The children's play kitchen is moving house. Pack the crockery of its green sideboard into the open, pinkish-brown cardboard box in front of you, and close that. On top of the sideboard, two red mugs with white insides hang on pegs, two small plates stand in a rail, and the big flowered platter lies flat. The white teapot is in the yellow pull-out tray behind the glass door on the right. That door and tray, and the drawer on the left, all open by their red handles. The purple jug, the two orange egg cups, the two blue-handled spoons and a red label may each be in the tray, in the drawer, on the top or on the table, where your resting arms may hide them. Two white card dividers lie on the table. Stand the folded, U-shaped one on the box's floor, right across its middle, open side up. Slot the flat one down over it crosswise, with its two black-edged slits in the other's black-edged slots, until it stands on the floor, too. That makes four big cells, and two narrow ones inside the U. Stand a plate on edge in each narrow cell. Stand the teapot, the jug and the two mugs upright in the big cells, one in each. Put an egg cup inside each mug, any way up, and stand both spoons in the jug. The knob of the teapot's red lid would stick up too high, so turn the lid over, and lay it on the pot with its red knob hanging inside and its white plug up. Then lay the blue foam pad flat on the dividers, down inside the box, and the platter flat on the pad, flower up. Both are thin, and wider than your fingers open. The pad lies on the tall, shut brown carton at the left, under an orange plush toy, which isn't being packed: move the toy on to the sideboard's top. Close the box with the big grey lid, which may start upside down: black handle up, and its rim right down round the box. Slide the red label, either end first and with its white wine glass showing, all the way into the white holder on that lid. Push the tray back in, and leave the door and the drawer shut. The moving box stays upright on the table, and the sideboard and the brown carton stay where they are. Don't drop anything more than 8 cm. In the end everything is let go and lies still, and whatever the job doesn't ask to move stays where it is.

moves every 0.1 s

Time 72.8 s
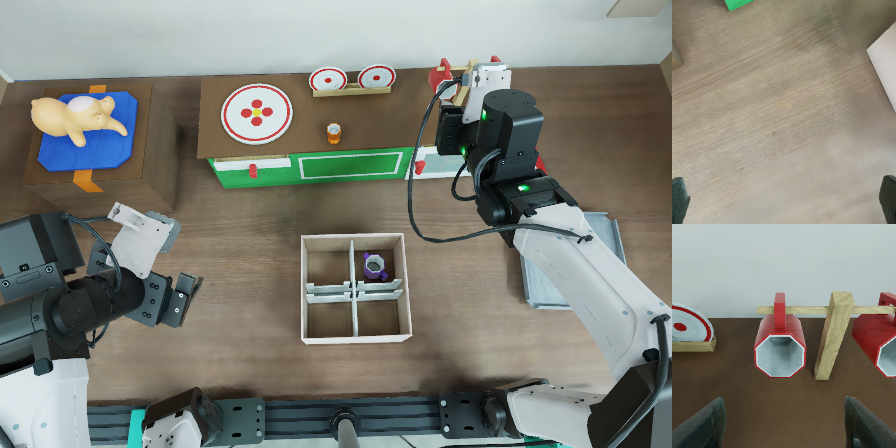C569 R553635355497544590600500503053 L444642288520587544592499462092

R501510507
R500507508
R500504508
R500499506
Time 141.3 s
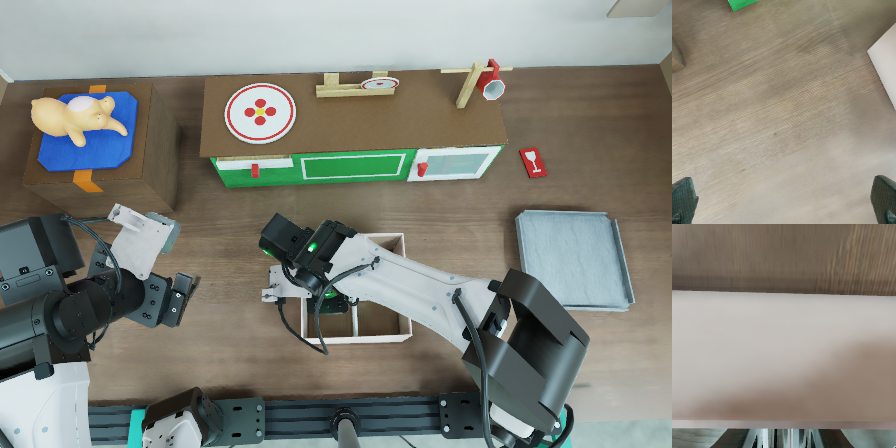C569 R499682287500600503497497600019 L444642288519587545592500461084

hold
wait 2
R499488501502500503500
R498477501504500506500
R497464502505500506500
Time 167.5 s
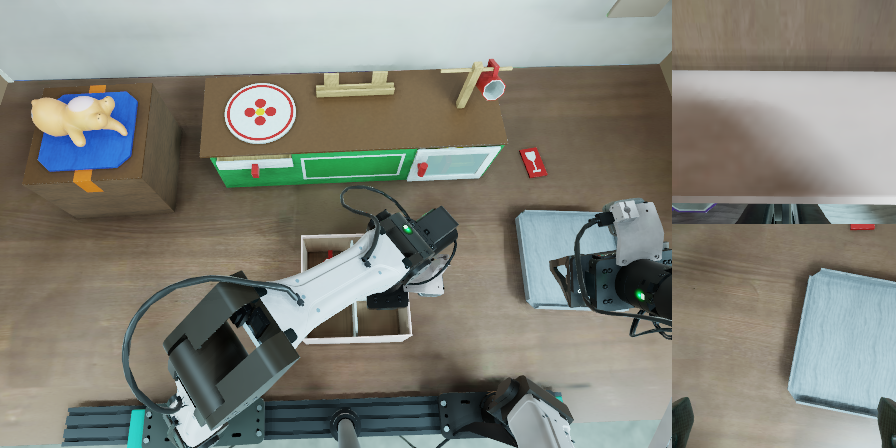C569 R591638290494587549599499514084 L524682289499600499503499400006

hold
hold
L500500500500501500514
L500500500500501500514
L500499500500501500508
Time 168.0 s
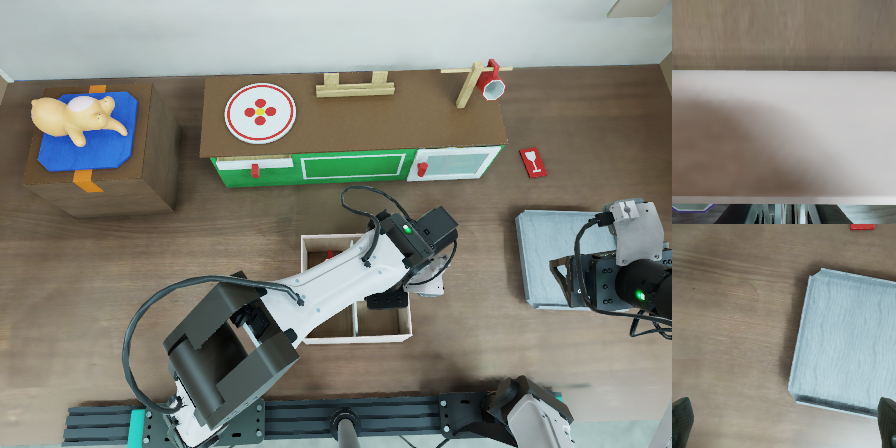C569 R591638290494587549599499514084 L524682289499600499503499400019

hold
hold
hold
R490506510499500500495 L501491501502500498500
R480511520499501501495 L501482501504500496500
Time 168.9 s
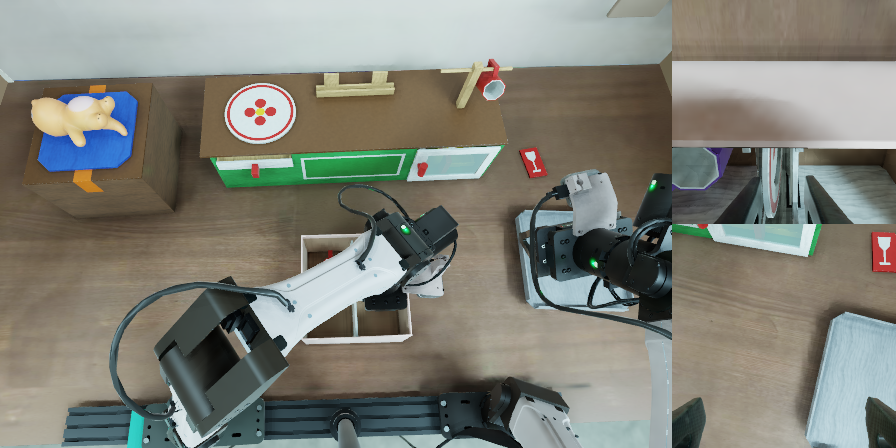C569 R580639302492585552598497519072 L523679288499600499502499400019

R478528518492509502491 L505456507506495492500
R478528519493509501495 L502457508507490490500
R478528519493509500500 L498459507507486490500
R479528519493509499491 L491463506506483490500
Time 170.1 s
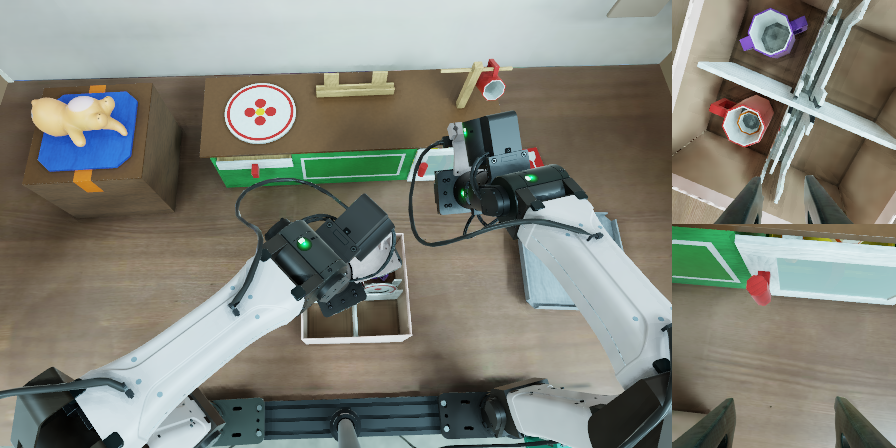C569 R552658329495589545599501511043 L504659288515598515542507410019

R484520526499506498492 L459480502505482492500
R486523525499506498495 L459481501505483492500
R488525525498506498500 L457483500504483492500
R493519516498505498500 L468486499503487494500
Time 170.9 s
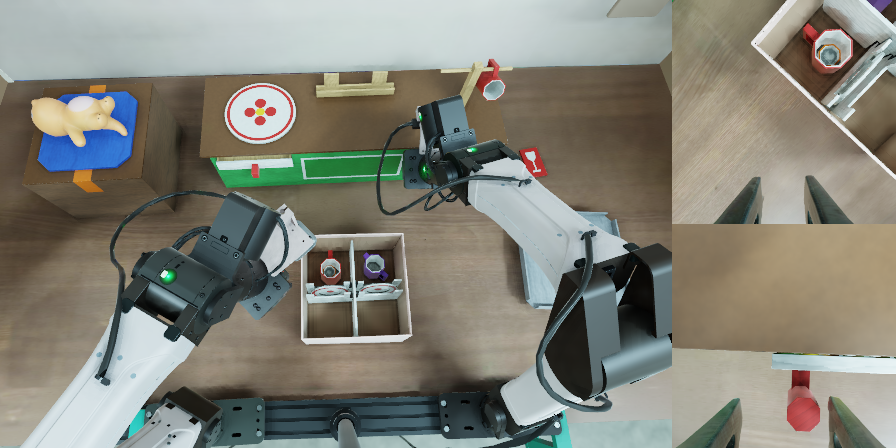C569 R544670345496588547600502506037 L478651290518594529570508429019

R507511507499502498500 L473489495502492494500
R507504504 L468490494502491493500
R507502504 L461487494503489492500
R508503502 L474488494503494493500
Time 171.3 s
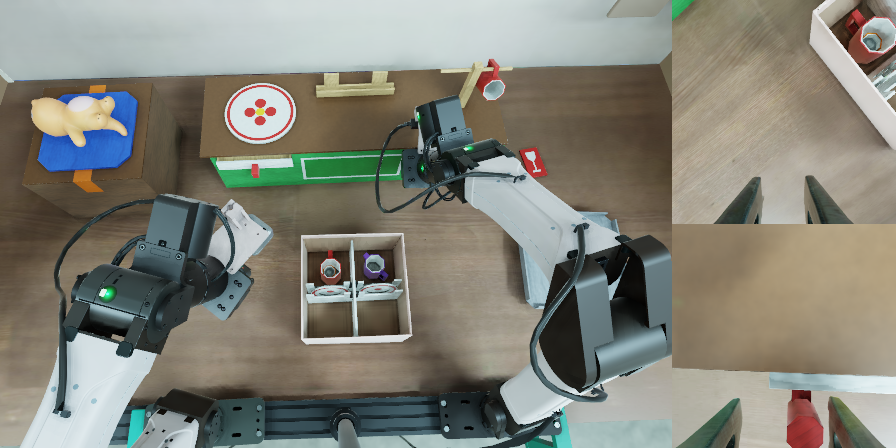C569 R544671346496588547600502506037 L465649290518592534580507440019

R508504502 L476489494503495493500
R508504502 L474489494503493493500
R506504501 L471488494504492493500
R504502501 L478488495505494494500
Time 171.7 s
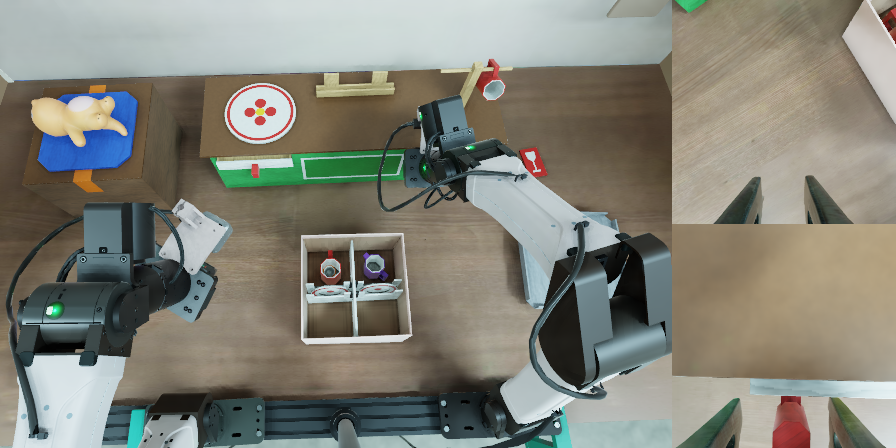C569 R545672346497589546600501505037 L456647289517591537586504450019

R502501500 L484488496505496494500
R502500500 L487488496504497494500
L489488497504497495500
L492487499505498495500
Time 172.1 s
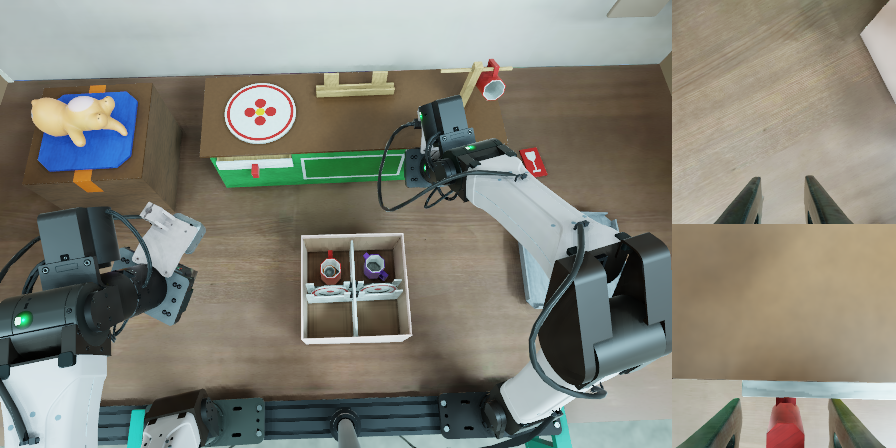C569 R545672346498588547600500504037 L449646288518590539590501456019

L495486500506498496500
L496485500506498496500
L496485500505498497500
L495485500505498497500
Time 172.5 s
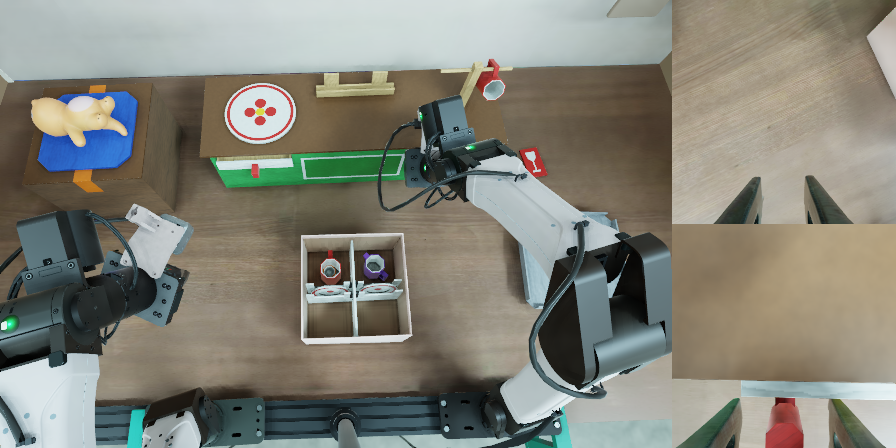C569 R546672347498588547600500504037 L446646287518590540592499460019

L495484501506498497500
L497484502506499497500
L500485502505500498500
L502486502505501498500
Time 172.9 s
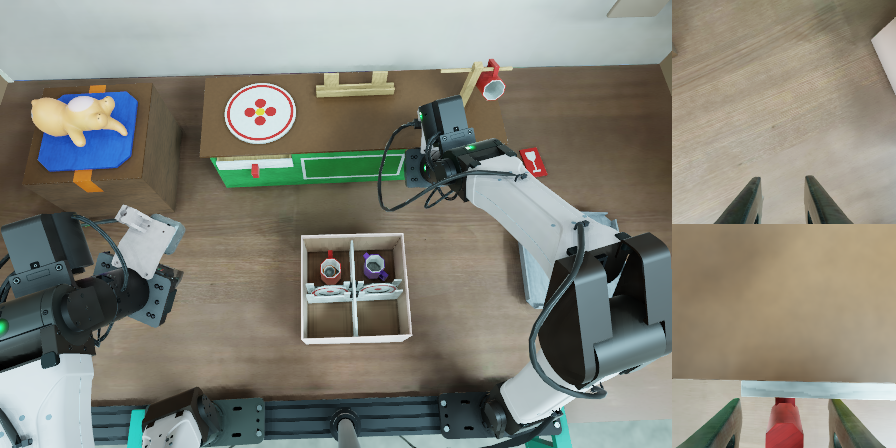C569 R546672347498588547600500505037 L444645287519589542592498462019

L502487502504501498500
L502487502504500498500
L502487502504500499500
L502490502504500499500
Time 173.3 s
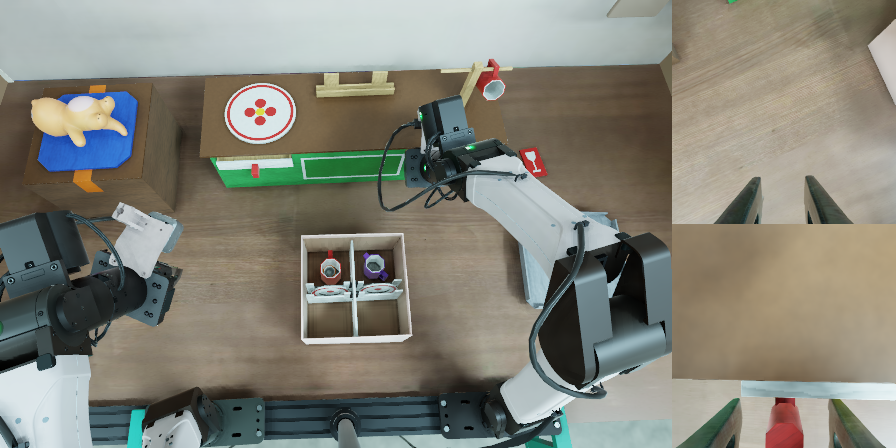C569 R546672347498588547600500505037 L444643288520588543592498461019

L501494500
L501496500
L501497500
L500498500
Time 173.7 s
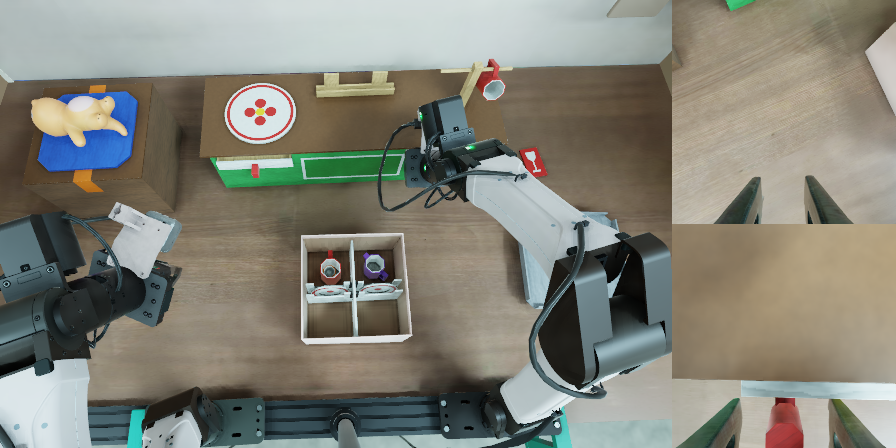C569 R546672347498588547600500505037 L445642288520587545592499461019

hold
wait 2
R500500500500500500495
R500500500500500500495
R500500500500500500490
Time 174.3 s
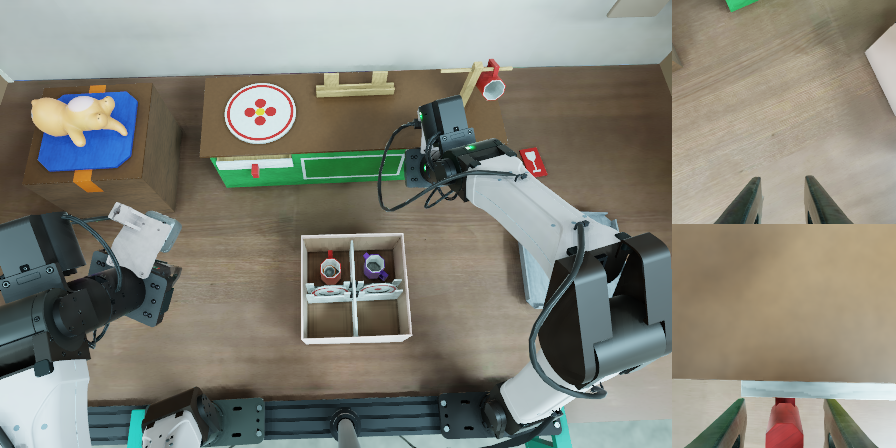C569 R546672347498588547600500505031 L445642288520587545592499461019

R500500500500500500490
R500500500500500500490
R500500500500500500490
R500500500500500500490
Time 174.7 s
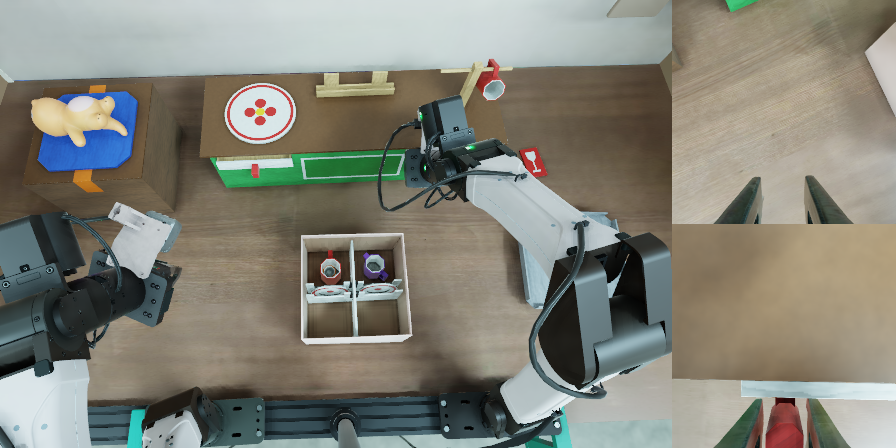C569 R546672347498588547600500504016 L445642288520587545592499461019

R500500500500500500491
R499500500500500500493
R499500500500500500495
R500500500500500500495
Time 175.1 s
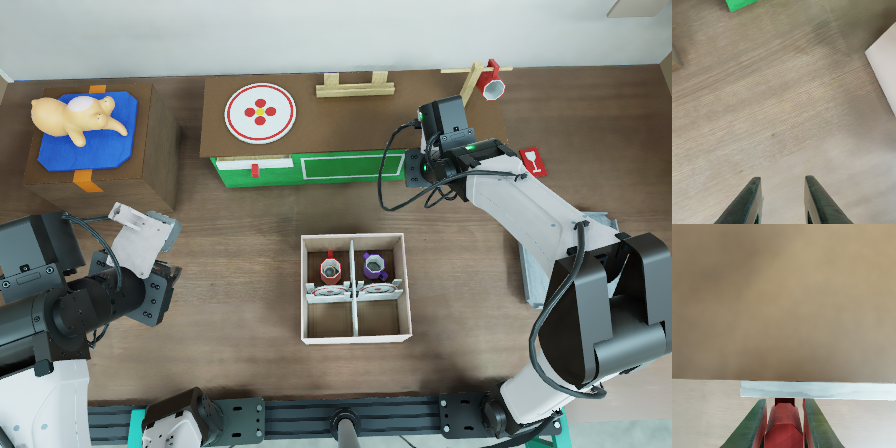C569 R546672347498588547600500504014 L445642288520587545592499461019

R504500486499492499505
R509501472498485499500
R515502460497478499500
R520502455496476498500
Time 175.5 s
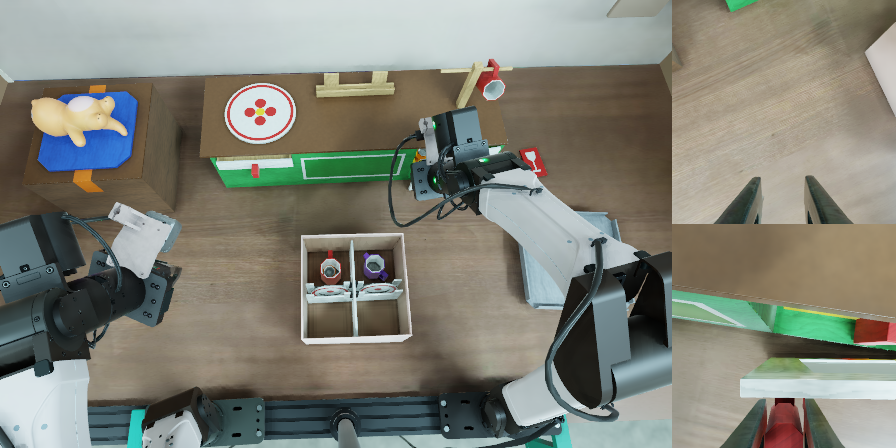C569 R547672340490589545598500521014 L445642288520587545592499461019

R518502464496483498500
R523501466496483498500
R529501464495483498500
R526501469496486498500
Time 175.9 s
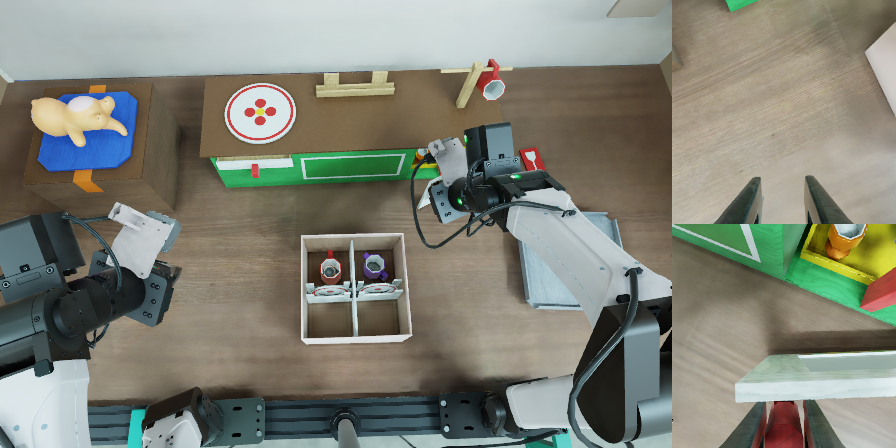C569 R552672331481590539590500543014 L445642288520587545592499461019

R531501471497486498500
R537501471497485497500
R533500475497489497500
R537501479497489496500
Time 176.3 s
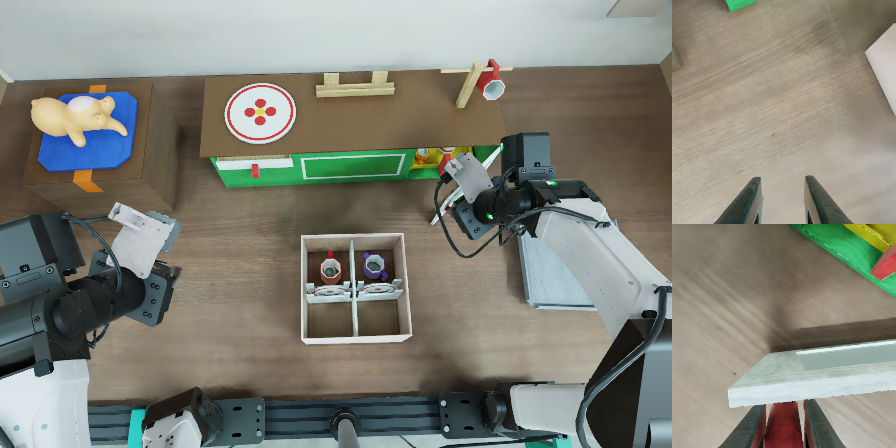C569 R560672323474591532579501561015 L445642288520587545592499461019

R543501480497487496500
R539501484498490496500
R542500488498489495500
R546500491498487494500
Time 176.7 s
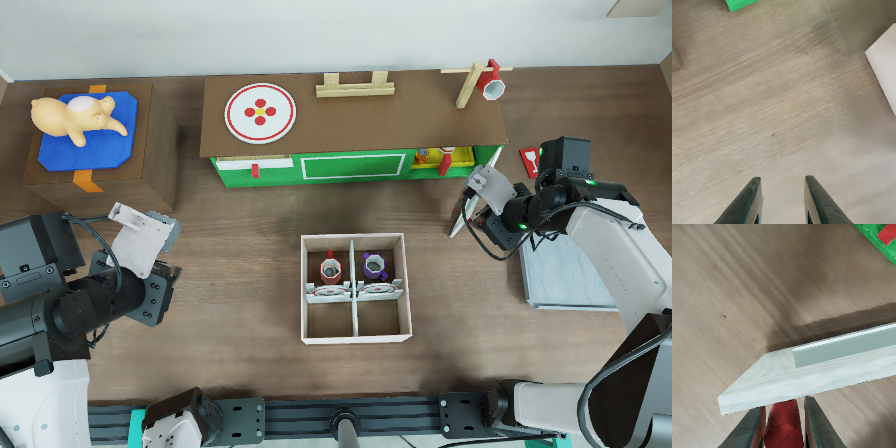C569 R570672318471592526567501574015 L445642288520587545592499461019

R539500494498489494500
R538500499499488495500
R537500502499488495500
R537500503499488495500
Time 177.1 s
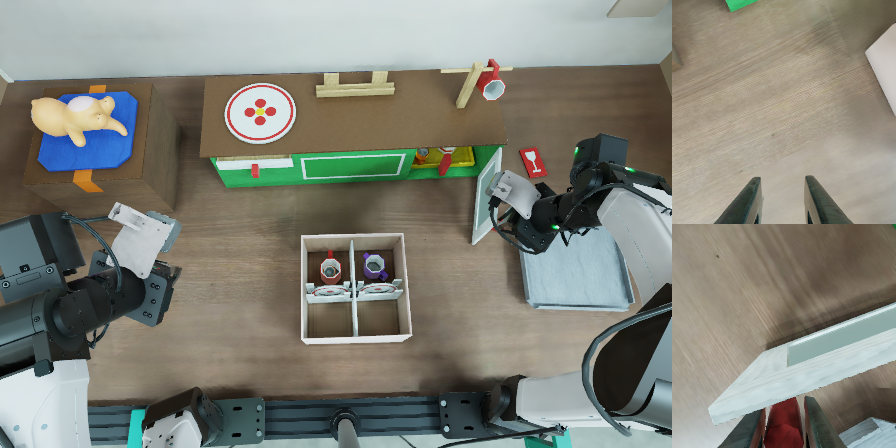C569 R580672316469593519554501584015 L445642288520587545592499461019

R529500504500493495500
R526500504499495495500
R524501505499496495500
R524500506499496495500
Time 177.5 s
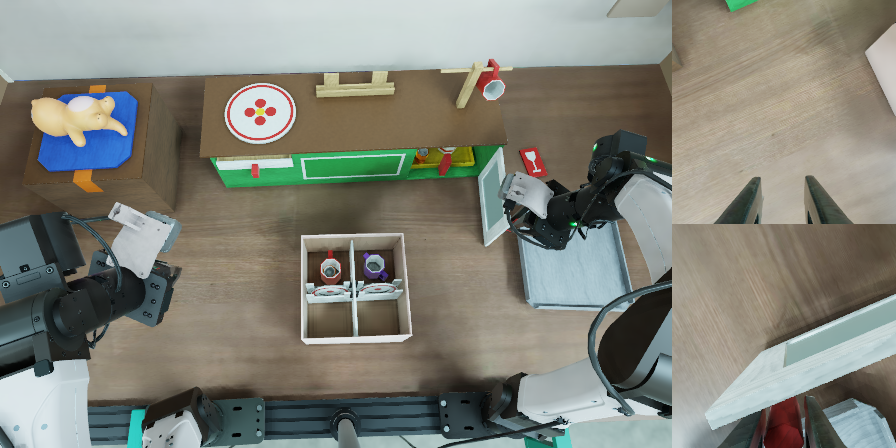C569 R585672316468594515545501590015 L445642288520587545592499461019

R522501505499498495500
R521501505499499496500
R519501505499499496500
R518501505499499496500
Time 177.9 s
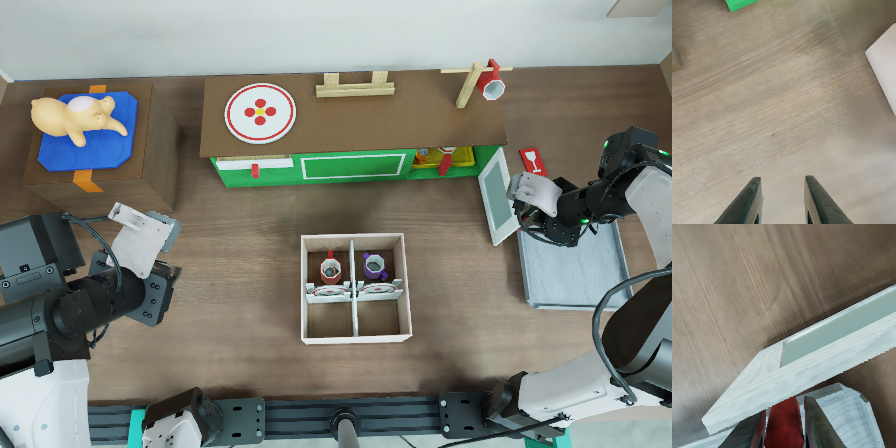C569 R589672317469594513540500592015 L445642288520587545592499461019

R517501505499499496500
R515501504499500497500
R512501504499501497500
R509501503499503498500
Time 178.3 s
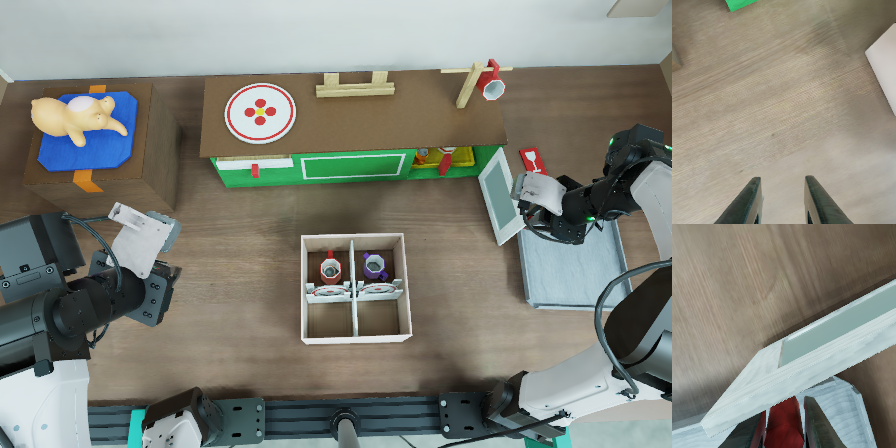C569 R591672317469594512536500593015 L445642288520587545592499461019

R509501503499503498500
R509501503499503498500
R508501503499504498500
R507501502499504498500
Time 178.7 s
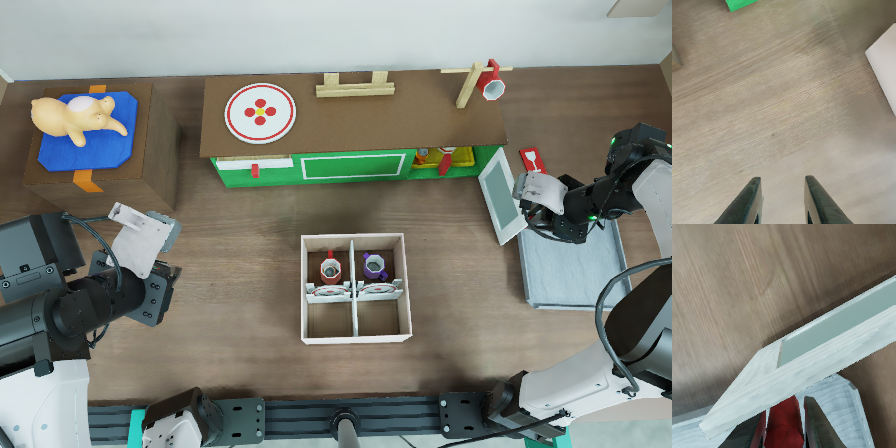C569 R592672317470595512536500593015 L445642288520587545592499461019

R505501501499504498500
R504501501499503499500
R502501501
hold
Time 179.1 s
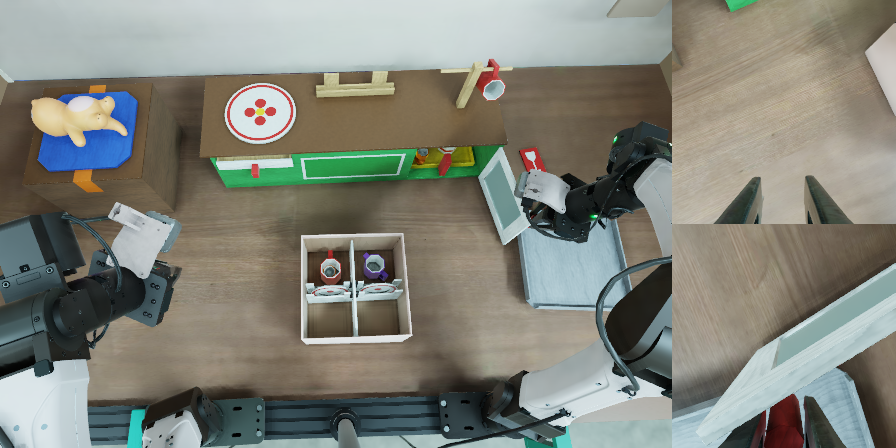C569 R594672318472595512538500592015 L445642288520587545592499461019

hold
hold
hold
R498501499
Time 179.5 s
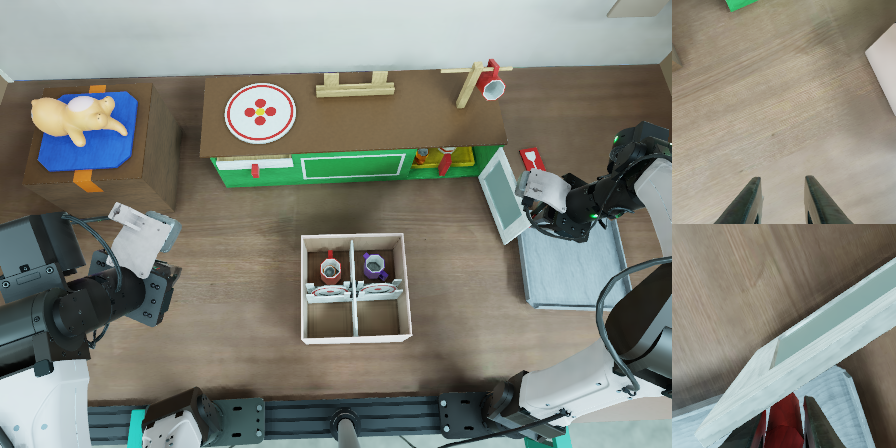C569 R594672318472595512539500592015 L445642288520587545592499461019

R498501499
R498501499
R498501499
R498501499
R498501499500499500522
R498500499500499500522
R497499498500499501512
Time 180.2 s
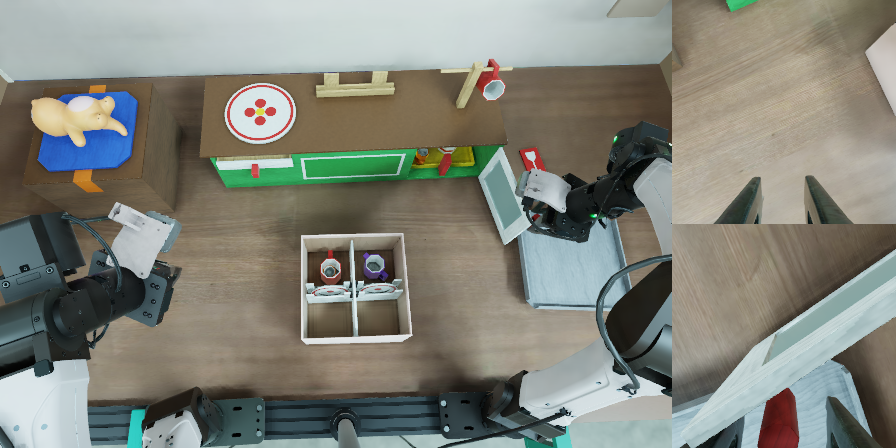C569 R595673318474596512540500592035 L445642288520587545592499461019

R496498498
R496498499
R496498499
R498480498
R501462497
R502447504506504502500
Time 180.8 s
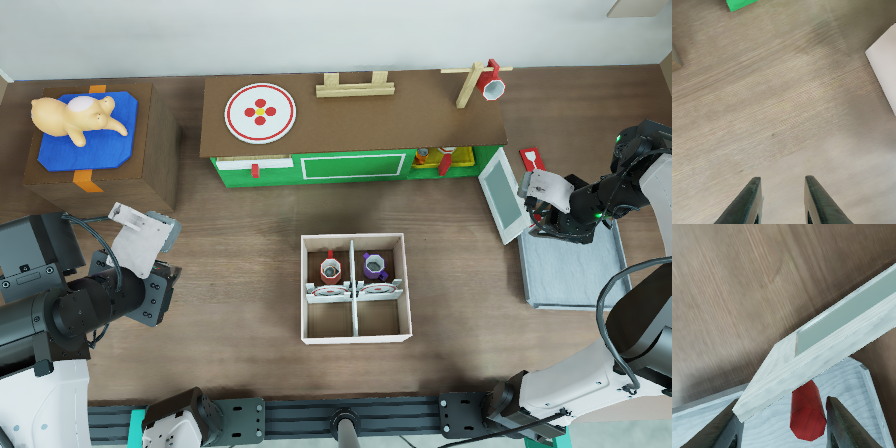C569 R594669316472596507540505591036 L445642288520587545592499461019

R503441511512510502500
R493448512514516504500
R485456514514520506500
R477468517513523508500
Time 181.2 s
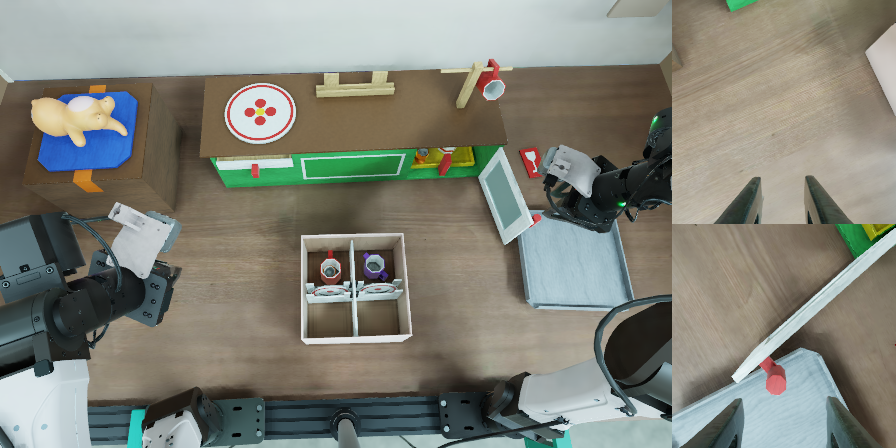C569 R594655320473593525553493584036 L445642288520587545592499461019

R471478516511524510500
R462490515508524512500
R460496516507525512500
R459503516506526513500
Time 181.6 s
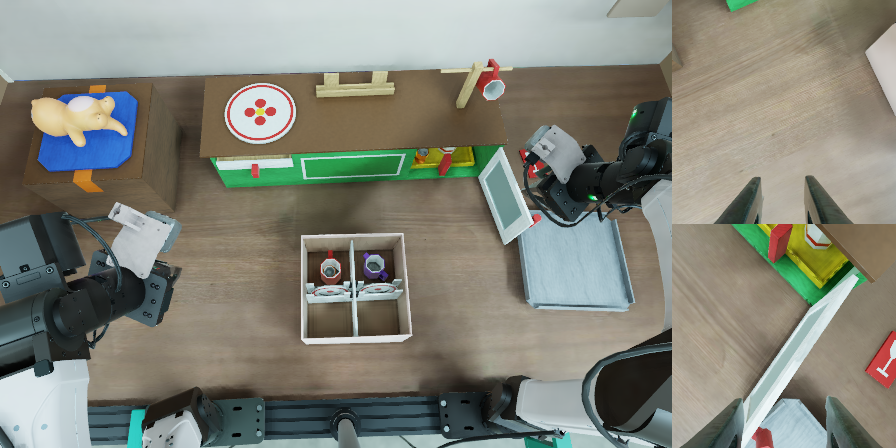C569 R585653329474586544571486569036 L445642288520587545592499461019

R460507516506526513500
R472506508502521511500
R476510507501521510500
R477512513504522508500
